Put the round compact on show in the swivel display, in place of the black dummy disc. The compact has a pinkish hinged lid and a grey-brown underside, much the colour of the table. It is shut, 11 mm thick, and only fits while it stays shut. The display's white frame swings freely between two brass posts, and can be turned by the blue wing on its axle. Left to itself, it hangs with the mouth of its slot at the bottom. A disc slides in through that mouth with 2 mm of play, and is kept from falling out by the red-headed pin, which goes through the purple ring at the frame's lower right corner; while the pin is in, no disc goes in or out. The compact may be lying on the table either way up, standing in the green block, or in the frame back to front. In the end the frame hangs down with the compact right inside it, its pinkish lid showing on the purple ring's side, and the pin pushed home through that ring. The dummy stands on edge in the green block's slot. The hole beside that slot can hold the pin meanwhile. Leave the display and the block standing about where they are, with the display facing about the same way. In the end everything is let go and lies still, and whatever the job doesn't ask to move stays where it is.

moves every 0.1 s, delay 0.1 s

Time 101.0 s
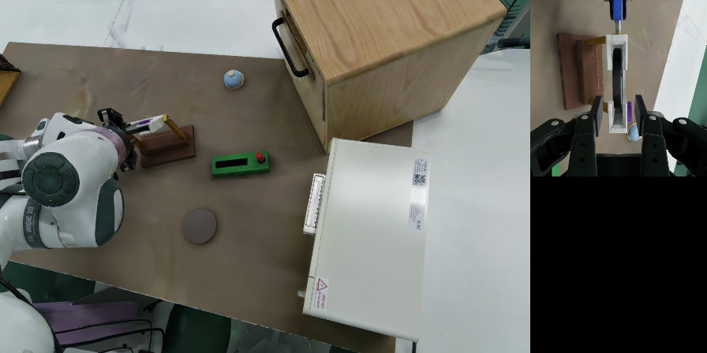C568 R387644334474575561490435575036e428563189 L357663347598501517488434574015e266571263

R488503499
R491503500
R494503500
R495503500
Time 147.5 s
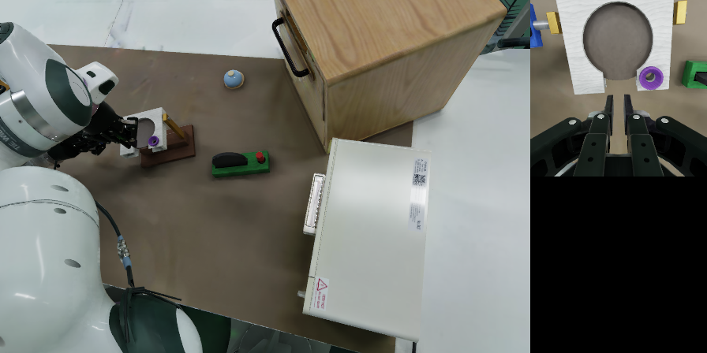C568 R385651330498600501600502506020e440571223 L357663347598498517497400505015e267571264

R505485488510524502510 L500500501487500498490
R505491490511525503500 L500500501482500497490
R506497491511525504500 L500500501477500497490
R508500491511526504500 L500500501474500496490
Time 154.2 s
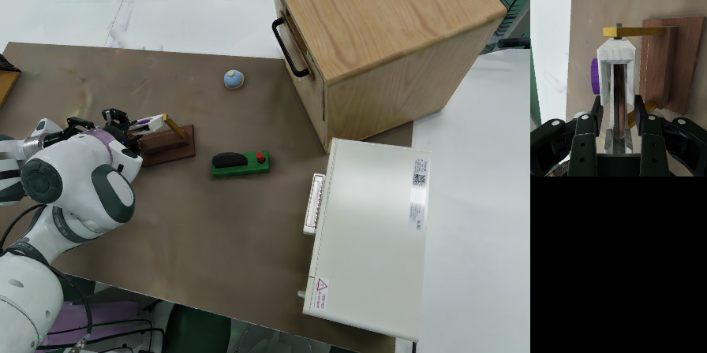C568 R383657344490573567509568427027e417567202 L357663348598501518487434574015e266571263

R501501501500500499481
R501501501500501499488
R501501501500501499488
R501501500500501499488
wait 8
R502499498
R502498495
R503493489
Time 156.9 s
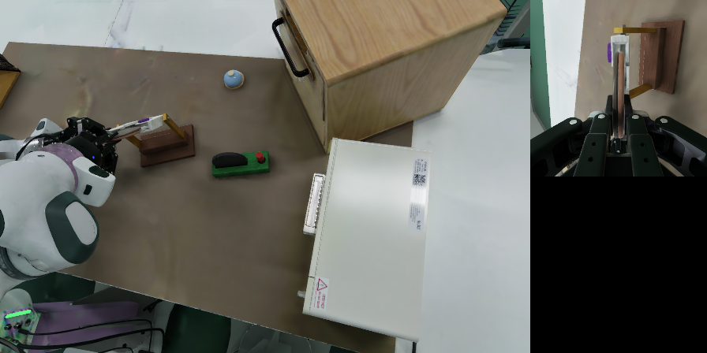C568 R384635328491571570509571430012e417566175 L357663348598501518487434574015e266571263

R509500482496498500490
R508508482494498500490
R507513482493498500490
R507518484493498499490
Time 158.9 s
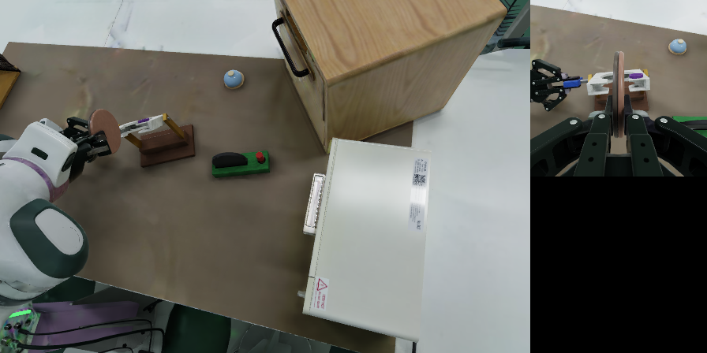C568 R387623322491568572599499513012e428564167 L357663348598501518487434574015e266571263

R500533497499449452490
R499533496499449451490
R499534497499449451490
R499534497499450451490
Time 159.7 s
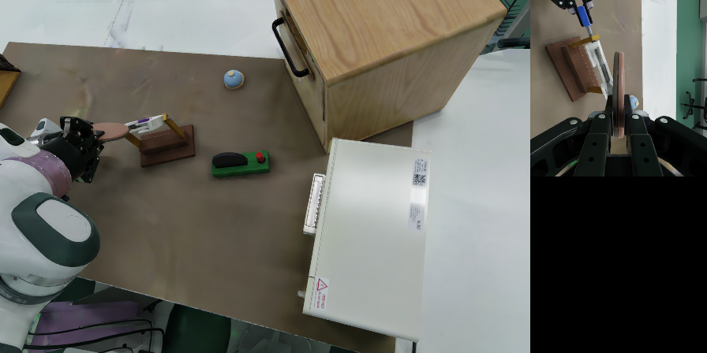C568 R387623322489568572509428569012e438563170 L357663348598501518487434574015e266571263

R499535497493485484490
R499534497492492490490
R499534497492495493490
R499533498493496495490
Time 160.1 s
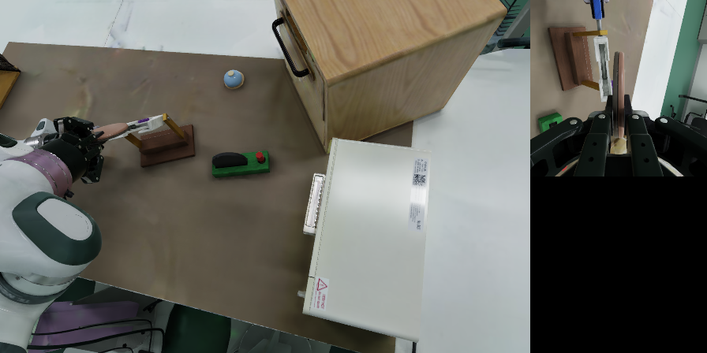C568 R387623322489569572495428569012e439563171 L357663348598500518487434574015e266571263

R499532498493496495490
R499528499494497496490
R499520499496498498490
R500510499
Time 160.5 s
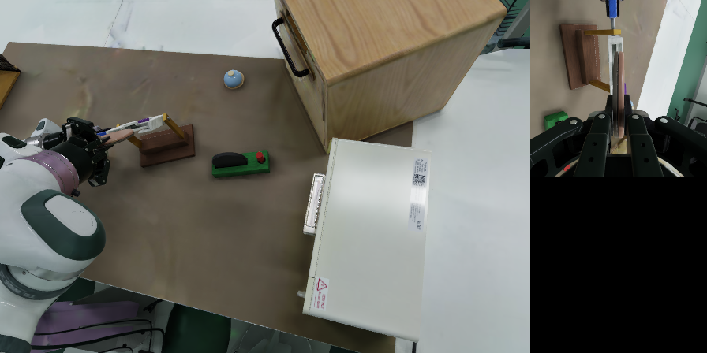C568 R387630321490573568491431572012e439562174 L357663348598500518487434574015e266571263

R500502499
R501497498
R501496498
R501496498
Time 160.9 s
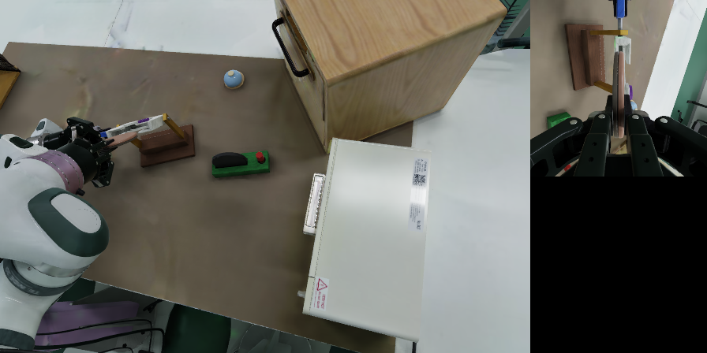C568 R387632322490574567490433573012e439562175 L357663348598500518487434574015e266571263

R501496498
R501497498
R501498498
hold
hold
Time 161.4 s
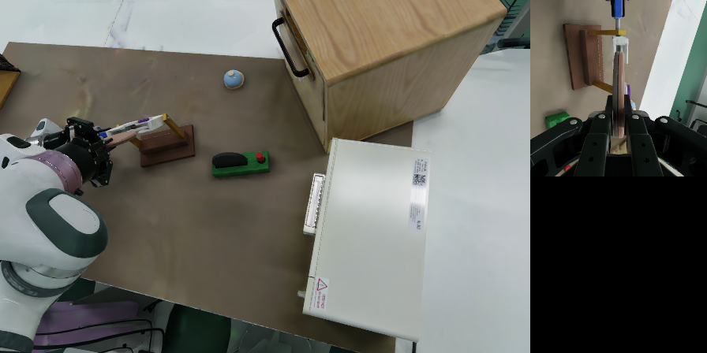C568 R387631321490573567490432573012e439562175 L357663348598500518487434574015e266571263

R500502499
hold
hold
hold
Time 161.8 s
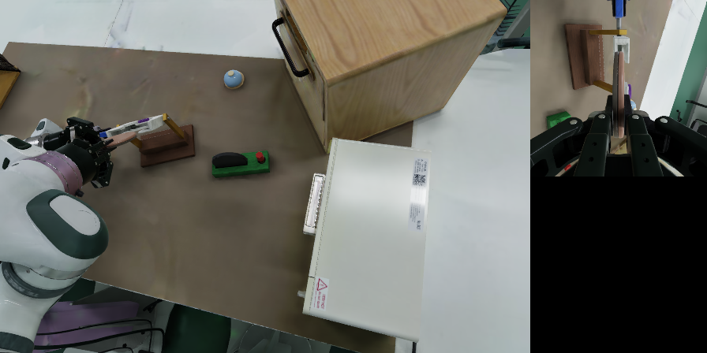C568 R387632321490574567490432573012e439562175 L357663348598500518487434574015e266571263

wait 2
R499500502 L500500500
R499501504499500500490
R498502509
R497504513497500500490
R497506518497500500490
R496507523496500499490
R495510525496499499490
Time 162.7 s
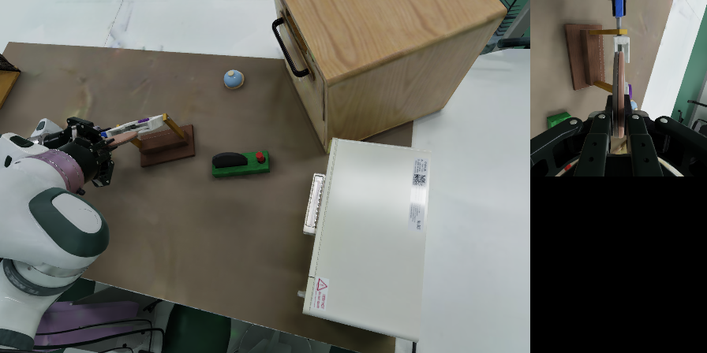C568 R387632322490574566491433573012e439562176 L357663348598500518487434574015e266571263

R494512525496499499490
R494515524497499499490
R494516523
R494517524
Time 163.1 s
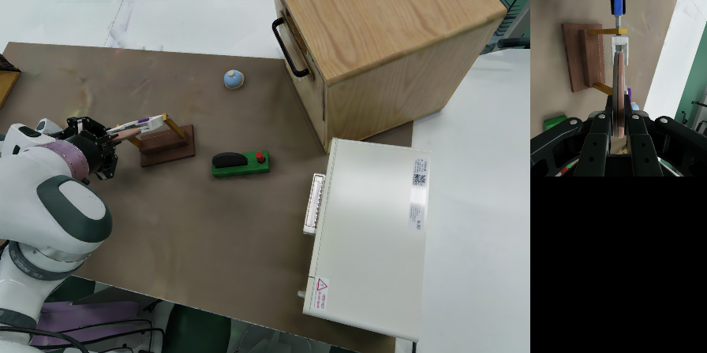C568 R386636327490576564490435576012e438562182 L357663348598500518487434574015e266571263

R494517526
R494519530
R495523532
R494525533
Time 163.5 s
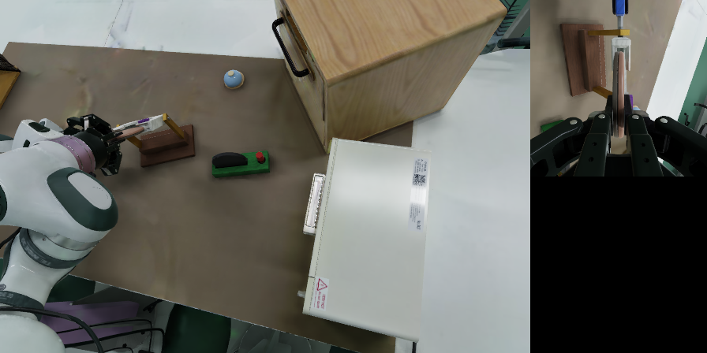C568 R386641331490577563489436576012e436562188 L357663348598500518487433573015e266571263

R493526534
R492525532
R493524530
R494520527
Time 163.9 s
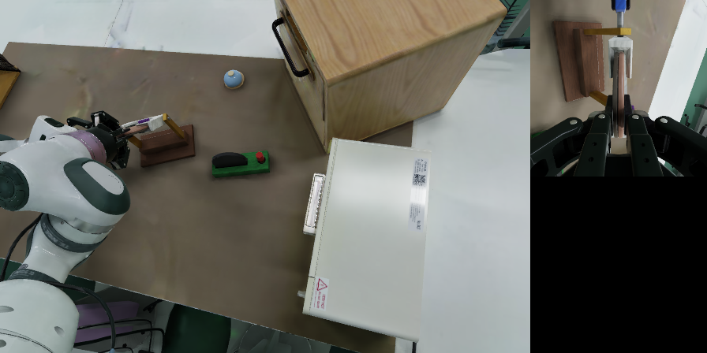C568 R385648337490577563489436576012e434563196 L357663348598500518487433573015e266571263

R494517523
R494514520
R495512518
R495512516
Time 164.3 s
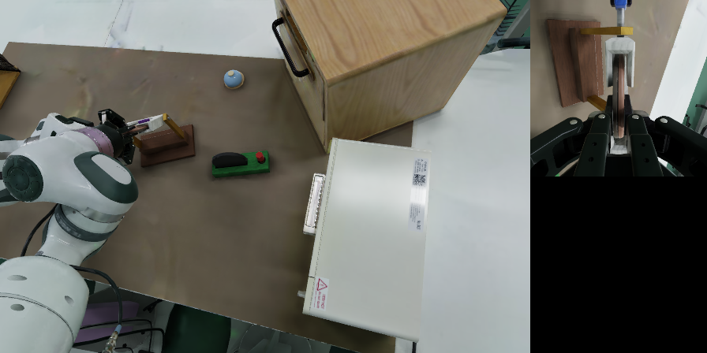C568 R385651340490577563489436576012e433564201 L357663348598500518487433573015e266571263

R495511515
R495511514
R495512514
R495511512
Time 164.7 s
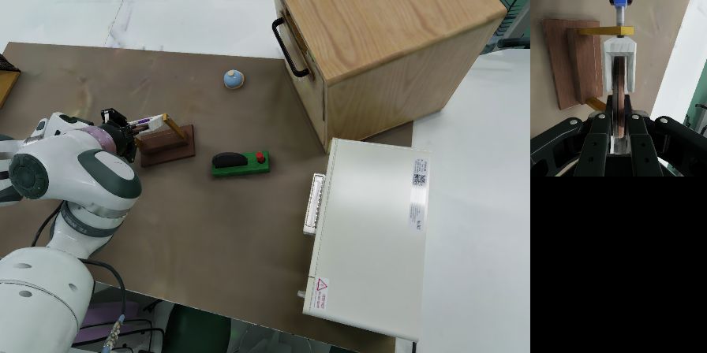C568 R384654342491577563489436576012e433564204 L357663348598500518487433573015e266571263

R496509511
R496508509
R496507508
R496506508
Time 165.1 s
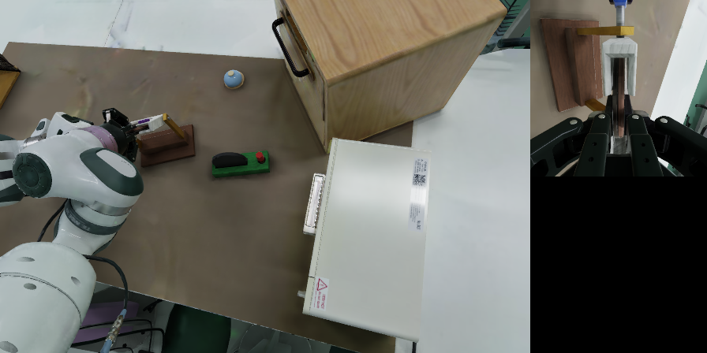C568 R384655343490577564489436576012e432565206 L357663348598500518487433573015e266571263

R496506508
R496505507
R497504506
R497501504
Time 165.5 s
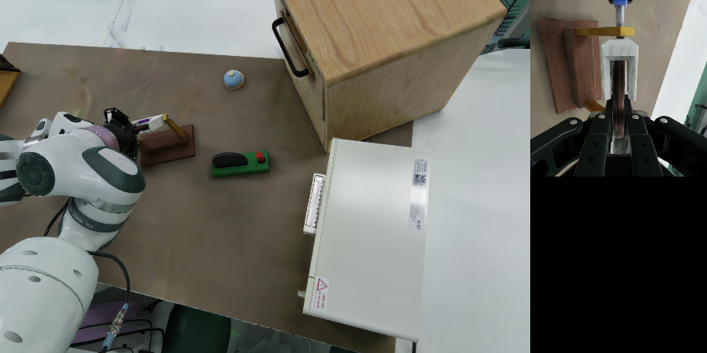C568 R384656344490577564489436576012e432565207 L357663348598500518487433573015e266571263

R498499502
hold
hold
hold
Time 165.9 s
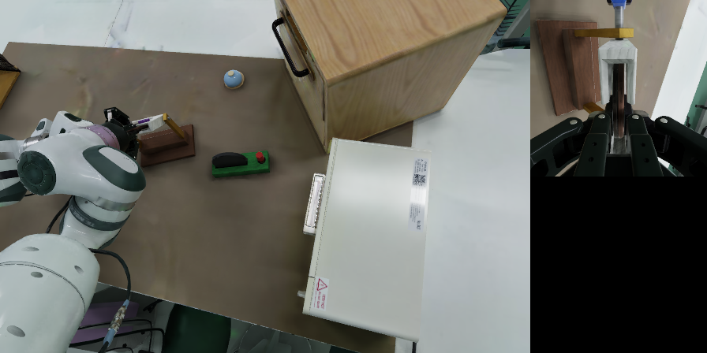C568 R383656345490576564489435576012e432565208 L357663348598500518487433573015e266571263

R499499501500500500524
R499499501500500500524
R499499501500500500524
R500500500500500500514
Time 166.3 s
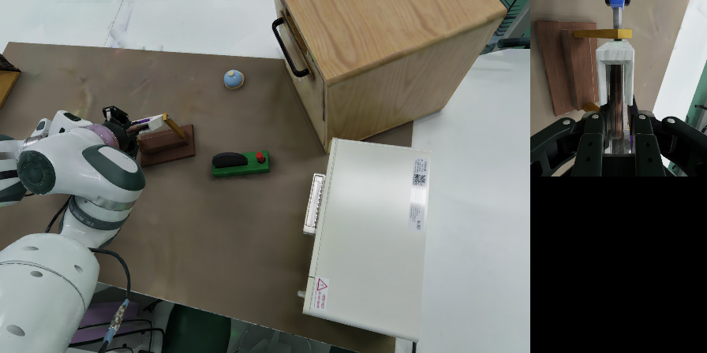C568 R383656345490576564489435575034e432565208 L357663348598500518487433573015e266571263

R502502498
R503501497
R503501497
R503500497
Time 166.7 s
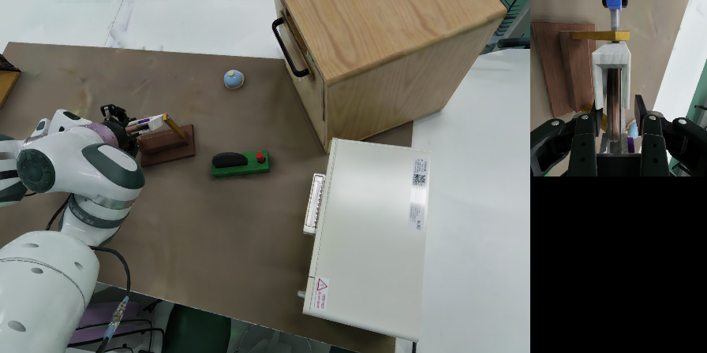C568 R383656346490576564489435575036e432566209 L357663348598500518487434574015e266571263

R503500496
R502500496
R502500496
R502500496
R502496493
R502493491
R504483483
R504475475
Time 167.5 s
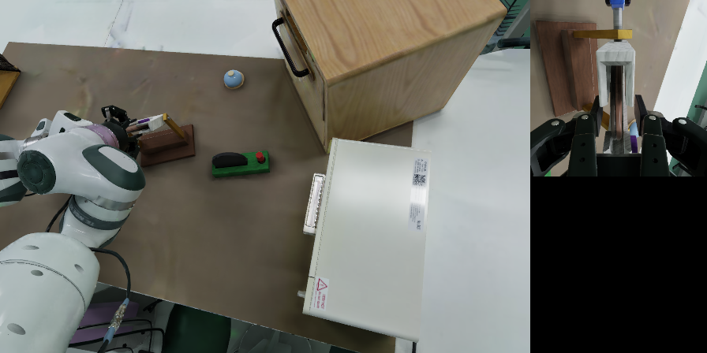C568 R383656345490576564490435575036e432565207 L357663348598500518487434574015e266571263

R510469469498500499500
R515467464497500498500
R528475468492500497500
R538485472489500497500
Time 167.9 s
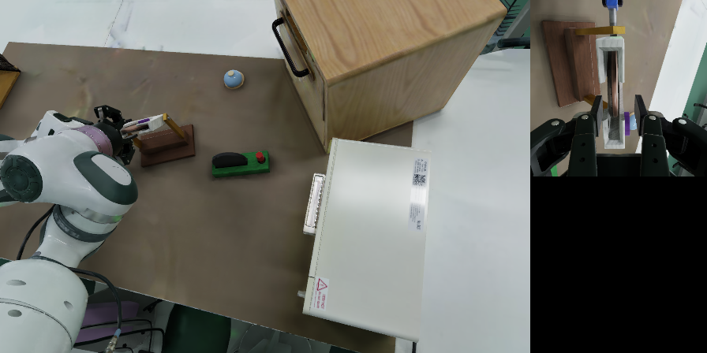C568 R387647338490577564491436576036e434563198 L357663348598500518487434574015e266571263

R537493479488500498500
R539502485487500499500 L499500499502500500490
R539509489486500499500 L499500499503500500490
R541513491485499499500 L499500499505500501490
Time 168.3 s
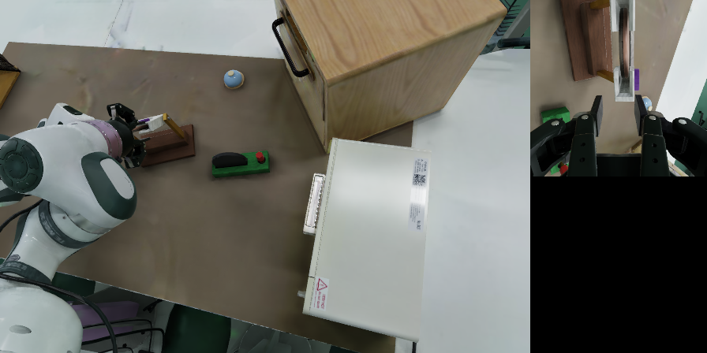C568 R399645335493582556492443582036e436562191 L357663348598500518487434574015e266571263

R527509494489499499500 L499500499505500501490
R525509496489498500500 L499500499509500501490
R526511496488499500500 L499500499512500502490
R532514497486499500500 L499500499515500502490
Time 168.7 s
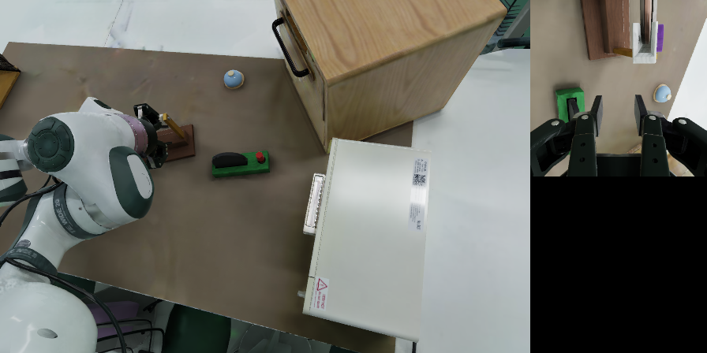C568 R412650332495588546493453588036e438562191 L357663348598501518487430570015e266571263

R524511500489499500500 L499500499512500502490
R525513503489499500500 L499500499513500502490
R528516503488499500500 L499500499515500502490
R534519503486499500500 L499500499517500502490
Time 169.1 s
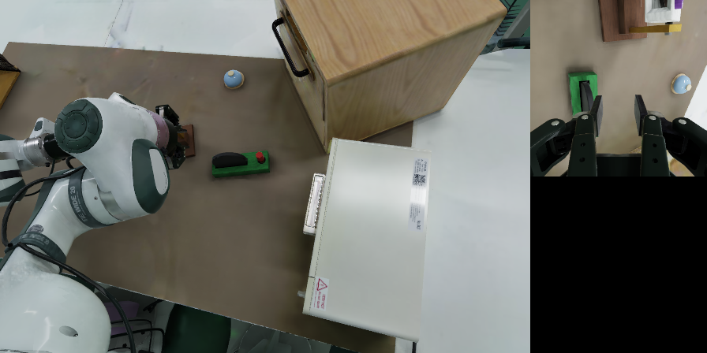C568 R422654331496593538494462592036e439562193 L357663348598501518489422562015e266571263

R526514505489498500500 L499500499514500501490
R526515506489498501500 L499500499514500501490
R527517505488499501500 L499500499516500501490
R533520504486499501500 L499500499517500501490
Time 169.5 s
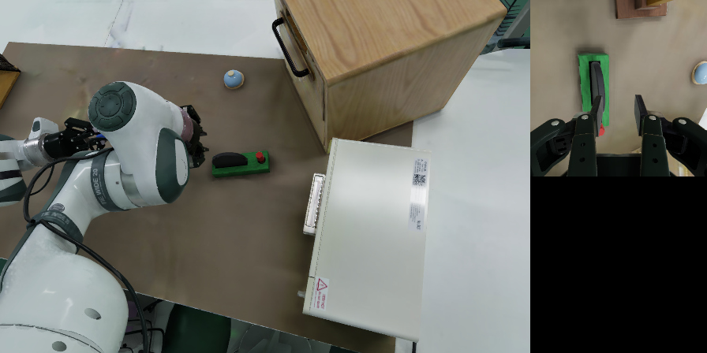C568 R432659330498596528495472596036e440563198 L357663348598501518491415551015e266571264

R525515505489499501500 L499500499514500501490
R525517506489499501500 L499500499514500501490
R525520506488499501500 L499500499515500501490
R530523505487499501500 L499500499517500501490
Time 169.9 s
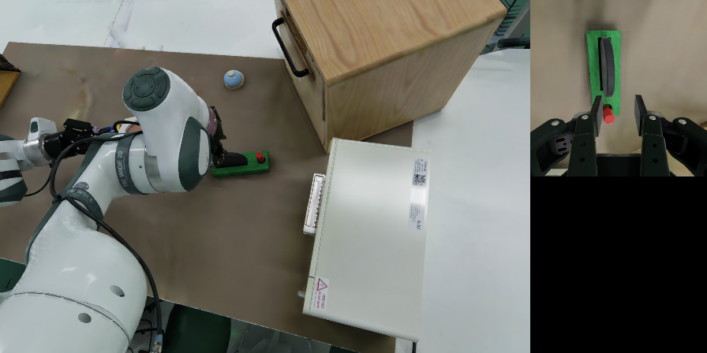C568 R443664329499598519496481598036e440564203 L357663348598501518493409540015e266571264

R522518506490498501500 L499500499513500500490
R520518507491498501500 L499500499513500500490
R516517506491498501500 L499500499513500500490
R514517505491499502500 L499500499513500500490
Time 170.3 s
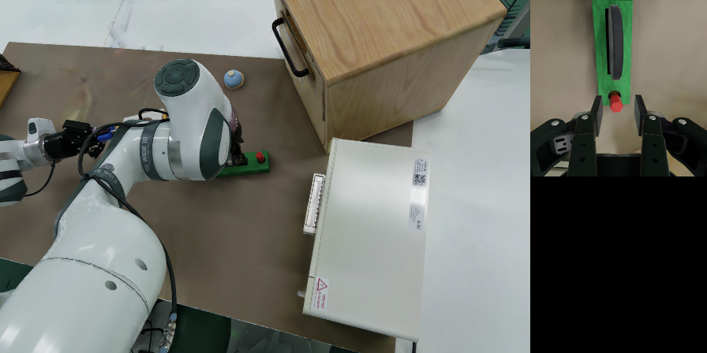C568 R451670329501599511497489599036e440565209 L357663348598501518495405530015e266571264

R513515505492499502500 L499500499512501499490
R511513506493498502500 L499500499510501499490
R507510506494498502500 L499500499508501499490
R504507506495498502500 L499500499509501499490
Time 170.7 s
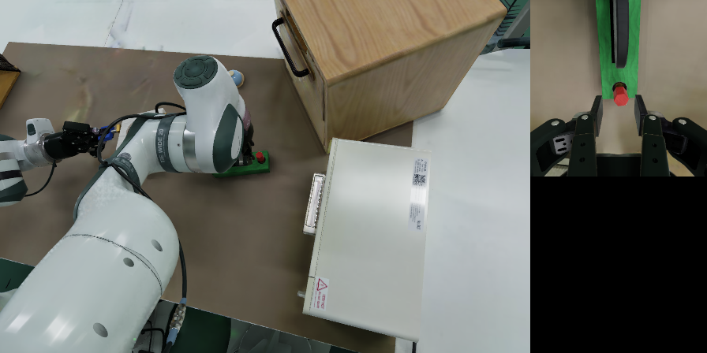C568 R456674329501600506498494600036e441567214 L357663348598500518496402522015e266571264

R502506505496498503500 L499500498510501499490
R502505504496498503500 L499500498511501499490
R503506504495498503500 L499500498511501499490
R503506504495498502500 L500500498510501499490
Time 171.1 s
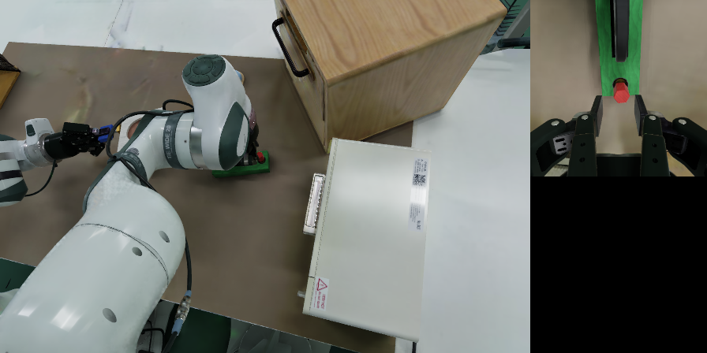C568 R459677329502600503498497600036e441568216 L357663348598500518497401514015e266571264

R502505505496498502500 L500500498509501499490
R499503505497498502500 L500500498509501499490
R497501504497498503500 L500500498510501499490
R497500504497498503500 L500500498508501499490
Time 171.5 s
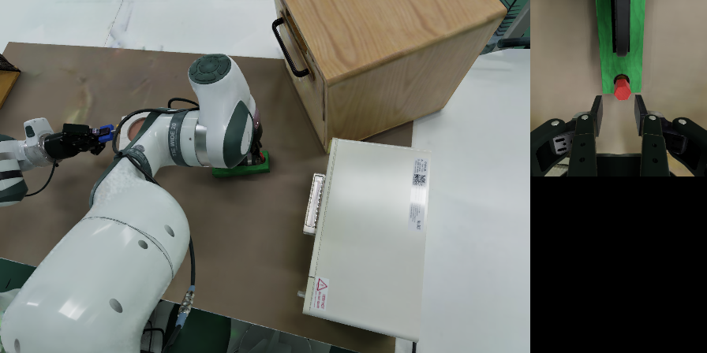C568 R460678330502600502499498600036e441569218 L357663348598500518499400506015e266571264

R496499504497498503500 L500500498506501498490
R496499504498498503500 L500500498504501498490
R497500504498498502500 L500500498503501498490
R498501503 L500500498503501498490
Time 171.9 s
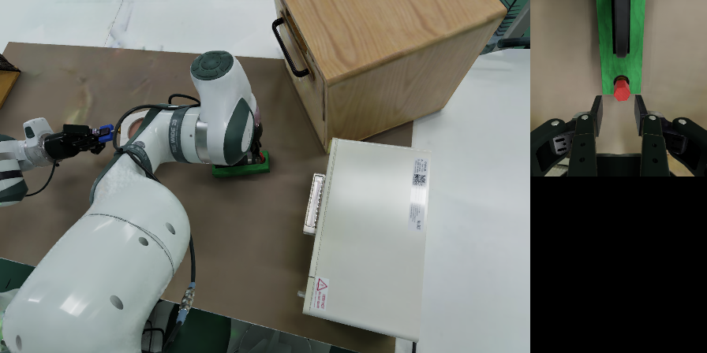C568 R460678330500600500498500600036e441569219 L357663348598500518499400504015e267571264

R498501502 L500500498503501498490
hold
hold
hold
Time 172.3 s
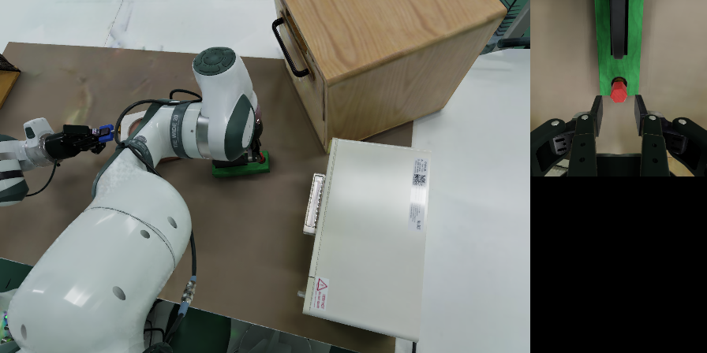C568 R459678331499600499497501600036e441570220 L357663348598498517498400502015e267571265

hold
hold
hold
hold
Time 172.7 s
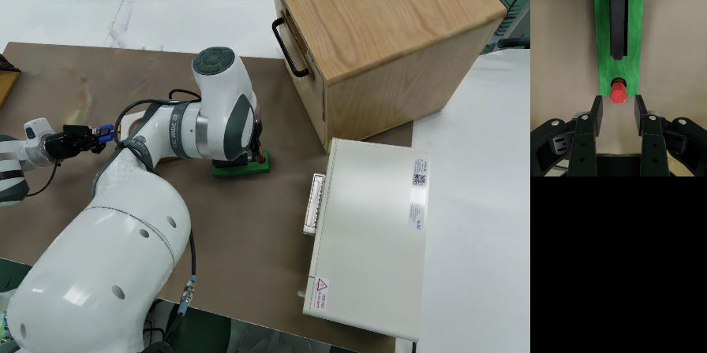C568 R459678331500600499496501600036e441570220 L357663348598497517497400501015e267572265

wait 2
R500502498
R500505499
R500513499
R500520499
R500526499
R500530502
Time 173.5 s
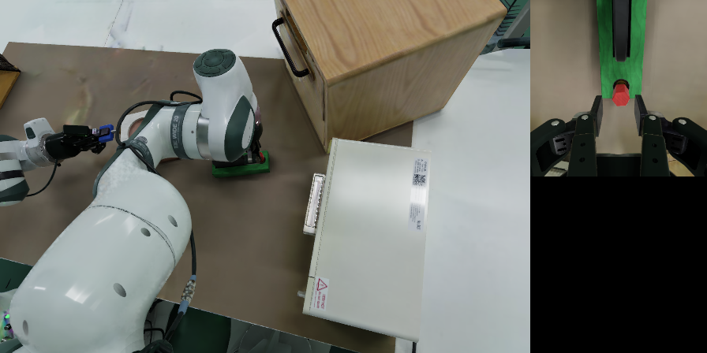C568 R459681330499600497497503600036e441570221 L357663348598497517497400501015e267572265

R501527503
R500522504
R500515504503499500500
R500509504503499500500
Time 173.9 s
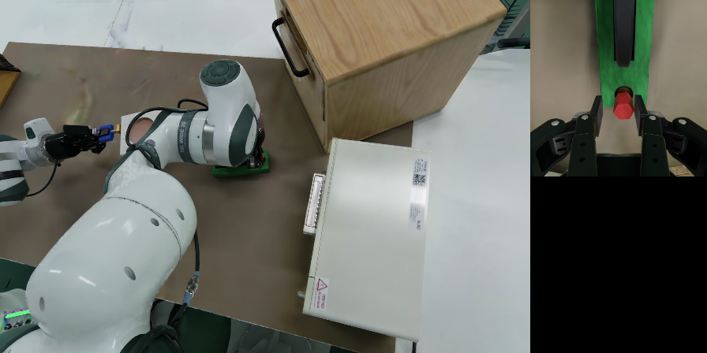C568 R459687330499600497497503600036e441571224 L357663348598497517497400501015e267572265

R500506504503499500500
R500504504503500500500
R500504504503500500500
R500504504503500500500
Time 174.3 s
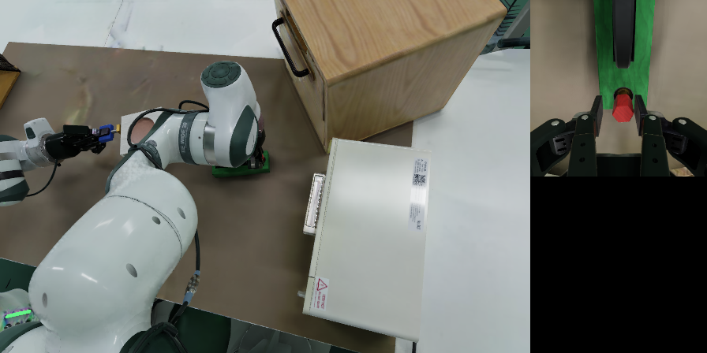C568 R459687330499600497497503600036e441572224 L357663348598497517497400501015e267572265

R500504502502499500464
R499504501501499500464
R499502500501500500465
R499501500501500500480
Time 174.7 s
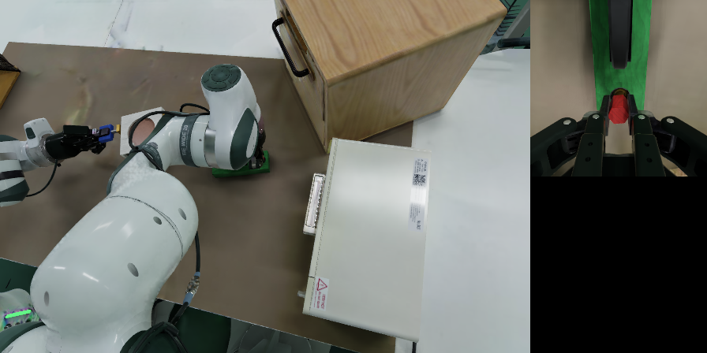C568 R459688330500600499497501600021e441572224 L357663347598497517497400501015e267572265

R499501500500500500480
R500501499500500500480
hold
hold
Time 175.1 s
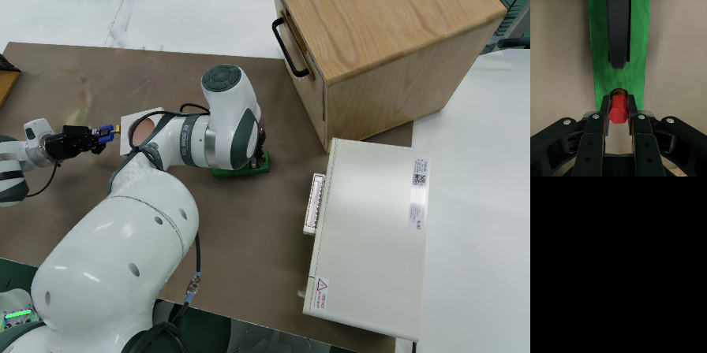C568 R459688331500600499497501600021e441571224 L357663347598497517497400501015e267572265

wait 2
R500496498
R499490498
R499477497
R499464496
R496449496
R493437496499499500490
